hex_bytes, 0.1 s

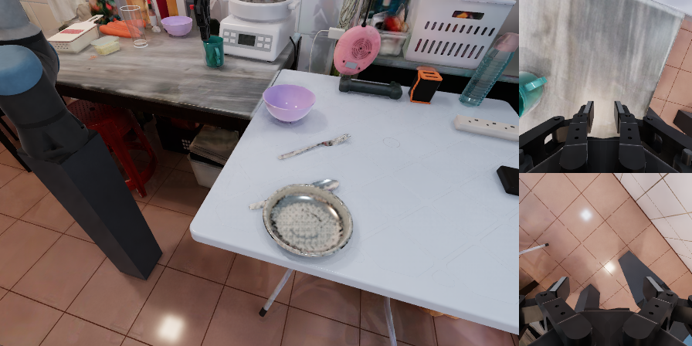R -371 138 -14, -1 100 0, -86 -1 -52, 85. L -162 266 861, 0 100 -6, -1 -6 -100, 25. Camera 439, 1 72 70, 100 -2 0

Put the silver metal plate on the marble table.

80080080080080080000182596C8537AF8206E6B39
